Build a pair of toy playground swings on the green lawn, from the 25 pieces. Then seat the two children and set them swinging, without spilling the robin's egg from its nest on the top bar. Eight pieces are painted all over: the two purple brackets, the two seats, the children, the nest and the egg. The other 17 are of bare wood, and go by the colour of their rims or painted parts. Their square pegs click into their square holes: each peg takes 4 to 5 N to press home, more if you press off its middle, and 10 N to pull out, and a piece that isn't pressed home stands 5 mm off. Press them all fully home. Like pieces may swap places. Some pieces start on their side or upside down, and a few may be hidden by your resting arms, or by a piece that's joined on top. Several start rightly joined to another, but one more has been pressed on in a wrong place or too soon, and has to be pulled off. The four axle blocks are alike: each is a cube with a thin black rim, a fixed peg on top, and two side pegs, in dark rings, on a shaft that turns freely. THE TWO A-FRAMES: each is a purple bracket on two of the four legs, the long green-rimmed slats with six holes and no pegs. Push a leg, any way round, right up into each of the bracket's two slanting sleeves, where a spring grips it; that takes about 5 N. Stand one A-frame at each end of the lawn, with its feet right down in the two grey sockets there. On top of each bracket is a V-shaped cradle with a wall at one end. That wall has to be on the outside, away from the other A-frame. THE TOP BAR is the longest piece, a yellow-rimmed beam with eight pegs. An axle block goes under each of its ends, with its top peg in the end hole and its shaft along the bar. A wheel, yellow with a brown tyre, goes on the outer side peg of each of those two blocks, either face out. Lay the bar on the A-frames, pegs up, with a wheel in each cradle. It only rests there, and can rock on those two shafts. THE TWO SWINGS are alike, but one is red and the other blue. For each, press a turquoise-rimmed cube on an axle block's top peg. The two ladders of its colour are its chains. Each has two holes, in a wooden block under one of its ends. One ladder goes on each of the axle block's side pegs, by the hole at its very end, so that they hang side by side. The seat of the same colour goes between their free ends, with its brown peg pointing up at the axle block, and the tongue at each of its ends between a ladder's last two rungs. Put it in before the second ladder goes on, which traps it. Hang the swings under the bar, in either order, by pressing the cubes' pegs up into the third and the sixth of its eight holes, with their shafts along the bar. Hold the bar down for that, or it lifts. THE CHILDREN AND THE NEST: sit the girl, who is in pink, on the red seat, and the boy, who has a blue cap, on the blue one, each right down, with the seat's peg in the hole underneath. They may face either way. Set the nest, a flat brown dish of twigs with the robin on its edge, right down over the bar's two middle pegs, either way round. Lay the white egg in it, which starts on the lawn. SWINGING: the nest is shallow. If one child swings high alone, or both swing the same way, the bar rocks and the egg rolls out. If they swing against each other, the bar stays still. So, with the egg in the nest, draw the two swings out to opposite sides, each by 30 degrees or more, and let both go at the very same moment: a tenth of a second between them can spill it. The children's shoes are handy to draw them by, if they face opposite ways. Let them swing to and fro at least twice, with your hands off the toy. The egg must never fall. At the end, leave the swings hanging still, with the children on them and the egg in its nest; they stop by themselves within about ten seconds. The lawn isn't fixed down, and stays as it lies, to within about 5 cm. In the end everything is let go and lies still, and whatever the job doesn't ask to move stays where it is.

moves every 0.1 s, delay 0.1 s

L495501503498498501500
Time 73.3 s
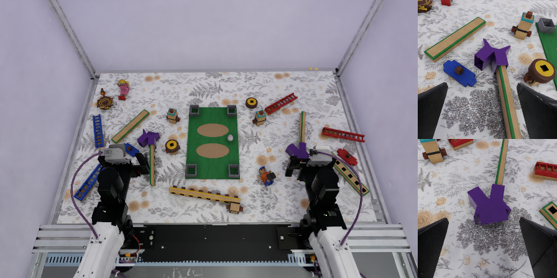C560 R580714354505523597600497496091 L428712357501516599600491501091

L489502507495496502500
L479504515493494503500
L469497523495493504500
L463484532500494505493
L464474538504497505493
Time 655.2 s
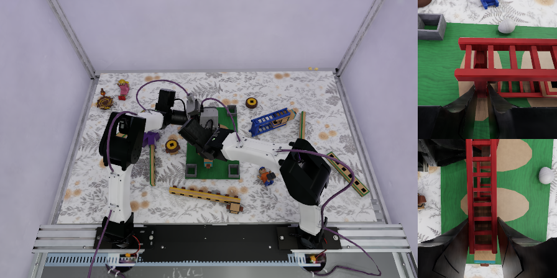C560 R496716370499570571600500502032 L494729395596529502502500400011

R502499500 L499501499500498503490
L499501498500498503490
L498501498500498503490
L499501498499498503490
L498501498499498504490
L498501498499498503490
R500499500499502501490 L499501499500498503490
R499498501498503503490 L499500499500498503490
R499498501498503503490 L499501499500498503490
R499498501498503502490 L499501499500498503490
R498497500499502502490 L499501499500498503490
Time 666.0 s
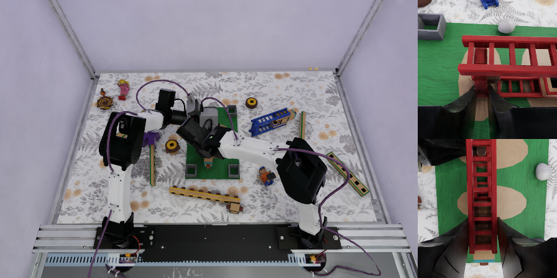C560 R497716370503571570600497499032 L494729395596529502502500400011

R499498501 L498501498499498503490
R498499501 L499501498499498503490
R498499502 L499501499500498503490
R498499502 L499501499500498503490
R498499502 L498501498500498503490
R498499502 L498501498499498503490
R498499502 L498501498499498503490
R498499502 L498501498499498503490
R498499502 L499501499500498503490
R498499502 L499501499500498503490
R498499502 L499501499500498503490
R498499502 L499501498500498503490
R498499502 L499501498499498503490
R498499502 L498501498499498503490
R498499502 L498501498499498503490
R498499502 L499501498500498503490
R499499502 L499501499500498503490
L498501499500498503490
L498501498499498503490
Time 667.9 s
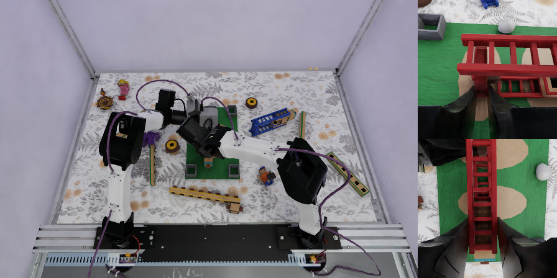C560 R496715370502571570600498499032 L494729395596529502502500400011

L498501498499498503490
L499501498500498503490
L499501499500498503490
L498501499500498503490
L498501498499498503490
L498501498499498503490
L499501498500498503490
L499501499500498503490
L499501499500498503490
L498501498499498503490
L498501498499498503490
L498501498499498503490
R502501499 L498501499500498503490
R503501500 L499501499500498503490
R503501500 L499501499500498503490
R503501499 L499501499500498503490
R502501498 L498501498500498503490
R502502498 L498501498499498503490
R502502498 L498501498499498503490
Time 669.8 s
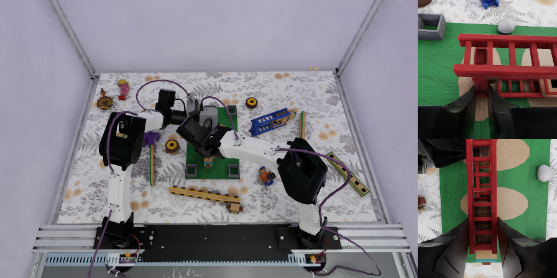C560 R496715370502571570600499499032 L494729395596529502502500400011

R503503498 L498501498499498503490
R503503498 L499501499500498503490
R503503498 L499501499500498503490
R503503498 L499501499500498503490
R503503498 L498501498500498503490
R503503498 L498501498499498503490
R502503499 L498501498499498503490
R502502499 L499501498499498503490
R502502499 L498501498500498503490
R501502499 L499501499500498503490
R501502499 L498501498500498503490
R502502499 L498501498499498503490
R502502499 L498501498499498503490
R501502499 L499501498499498503490
R501503499 L499501498500498503490
R501502499 L498501499500498503490
R502502499 L498501498500498503490
R502502499 L498501498499498503490
R501502499 L498501498499498503490
R501502498 L499501498499498503490
R500502498501499499490 L498501499500498503490
R500501499502498500490 L498501499500498503490
L499501498500498503490
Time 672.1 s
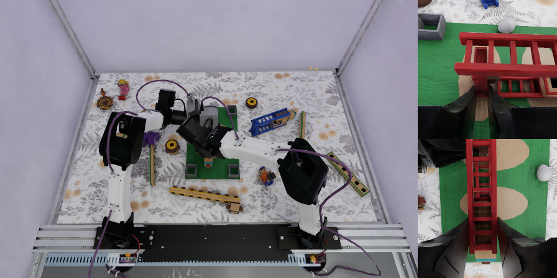C560 R496715370501571571600499499032 L494729395596529502502500400011

L498501498500498503490
L498501498500498503490
L498501498499498503490
R501502500 L498501498499498503490
R502502500 L499501498499498503490
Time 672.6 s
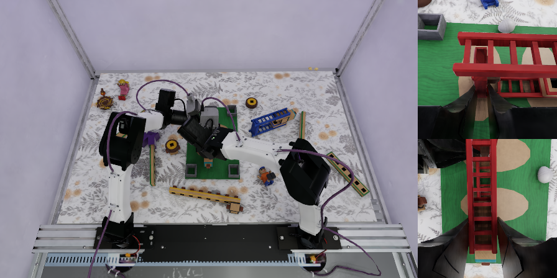C560 R496715370500570572600500500032 L494729395596529502502500400011

L499501499500498503490
L499501499500498503490
L498501498500498503490
L498501498499498503490
L498501498499498503490
L498501498500498503490
L498501499500498503490
L499501498500498503490
L499501498499498503490
L498501498499498503490
L498501498499498503490
L498501498500498503490
L499501499500498503490
L499501498500498503490
L498501498499498503490
L498501498499498503490
L498501498499498503490
L499501498500498503490
L499501499500498503490
R500502500 L499501499500498503490
R501504501 L498501498499498503490
R501506501499500499490 L498501498499498503490
R500507501 L498501498499498503490
R498507501 L499501499500498503490
R498509500499500498490 L499501499500498503490
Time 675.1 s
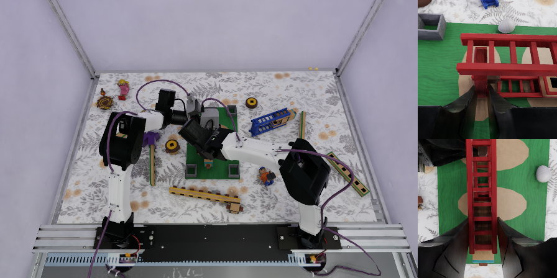C560 R497716370501570571600499500032 L494729395596529502502500400011

R498509500 L499501499500498503490
R498509500 L498501498500498503490
R499507501499500499490 L498501498499498503490
R499505501 L498501498499498503490
R499505501 L498501498499498503490
R499505501 L499501498500498503490
R499505501 L499501499500498503490
R499505501 L498501499500498503490
R498505500 L498501498499498503490
R498505500 L498501498499498503490
R498505501 L498501498500498503490
R499505501 L499501499500498503490
R499505501 L499501499500498503490
R498505501 L498501498499498503490
R498505501 L498501498499498503490
R498505500 L498501498499498503490
R498505500 L498501499500498503490
R499505501 L499501499500498503490
R499505501 L499501499500498503490
R499505501 L498501499500498503490
R498505500 L498501498499498503490
R498505500 L498501498499498503490
R498505500 L498501498499498503490
R499505501 L499501499500498503490
R499505501 L499501499500498503490
R499504501 L499501499500498503490
R498504500 L498501498500498503490
R498504500 L498501498499498503490
R498505501 L498501498499498503490
R496504499499499501490 L498501498499498503490
R494504498499499502490 L499501499500498503490
R496509493497498500490 L498501499500498503490
R499514489495497498490 L498501499500498503490
R507515493495499495490 L498501498500498503490
R516516496496501493490 L499501498500498503490
R513512501498501495490 L498501498499498503490
R510508504500502496490 L498501498499498503490
R499505501500500500490 L498501498499498503490
R491504499500499503490 L498501499500498503490
R491506496498498502490 L499501499500498503490
R490508492497497502490 L499501499500498503490
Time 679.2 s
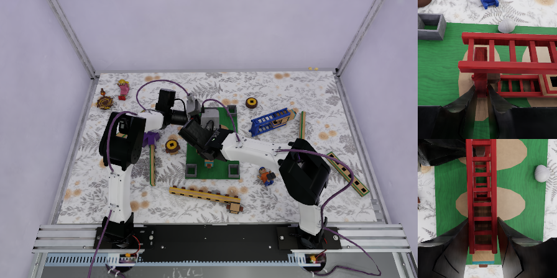C560 R497716370501570572600498500032 L494729395596529502502500400011

R499510494496498499490 L498501499500498503490
R505512494495499497490 L498501498499498503490
R507512497496500496490 L498501498499498503490
R509511499497501496490 L498501498500498503490
R505508500498500498490 L499501499500498503490
R501506501499500499490 L498501499500498503490
